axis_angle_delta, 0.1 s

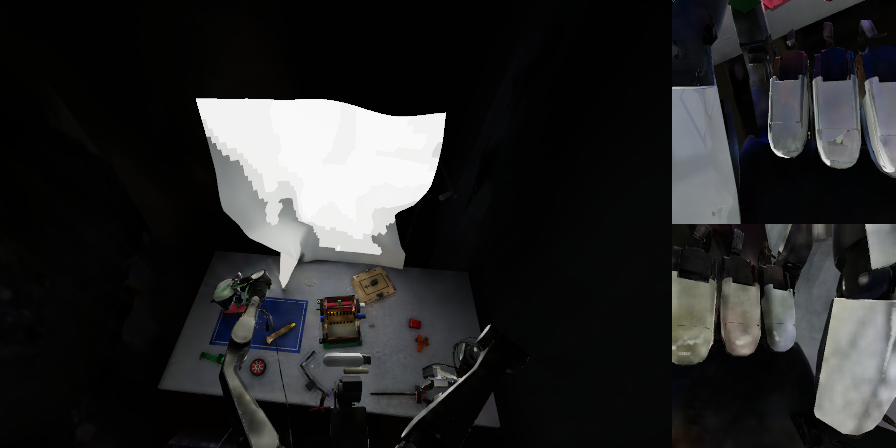R 160 -297 35, 36 33 -87, 93 -3 37, 18, tips 44 94 68, 46 50 74, 26 76 6, 41 75 -7, 54 72 -21. L 525 410 42, 51 2 -86, -3 100 1, 11, tips 46 -89 65, 44 -51 67, 25 -71 7, 30 -78 -18, 50 -69 -22. Camera -42 23 1209, 64 -3 -77, -3 -100 1

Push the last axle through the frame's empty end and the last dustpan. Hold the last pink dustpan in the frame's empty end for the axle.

right position: 0.1 0.0 1.6; rotation: -0.75 -0.12 0.65 0.4; gripper: 0.0
left position: 0.0 0.1 1.7; rotation: -0.02 0.19 -0.98 0.3; gripper: 0.0; ring: 0.0 0.0 0.0
